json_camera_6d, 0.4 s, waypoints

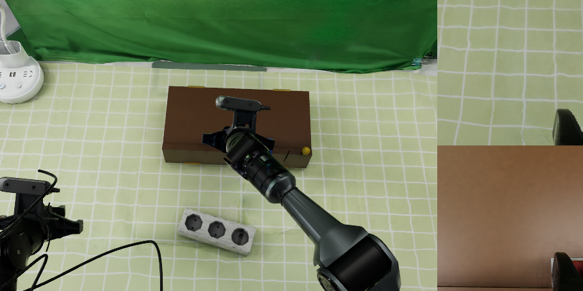R 35 -19 1020, -7 -14 99, 99 9 8, 13. L -305 124 884, 4 -16 99, 100 5 -3, 23. Camera 1027, 0 -42 -91
{"right": {"position": [0.035, -0.019, 1.020], "rotation": [0.098, -0.986, -0.135, 0.993, 0.087, 0.082], "gripper": 0.013}, "left": {"position": [-0.305, 0.124, 0.884], "rotation": [0.047, -0.986, -0.161, 0.998, 0.052, -0.032], "gripper": 0.023}}

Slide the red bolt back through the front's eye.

{"right": {"position": [0.056, -0.017, 1.020], "rotation": [0.098, -0.987, -0.128, 0.993, 0.090, 0.071], "gripper": 0.007}, "left": {"position": [-0.305, 0.124, 0.885], "rotation": [0.048, -0.986, -0.160, 0.998, 0.054, -0.031], "gripper": 0.023}}
